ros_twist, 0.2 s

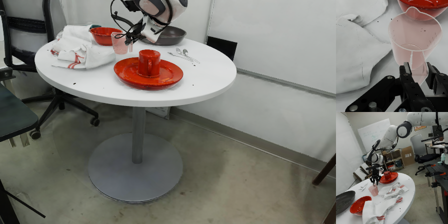R 722 -3 69, 2 77 -64, 100 -2 0, 23. Camera 27 -766 361, 69 50 -53, 64 -76 10

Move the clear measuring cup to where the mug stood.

twist: {linear: {x: 0.003, y: -0.001, z: 0.076}, angular: {x: 0.00, y: 0.00, z: 0.00}}
gripper: {position: 0.000}
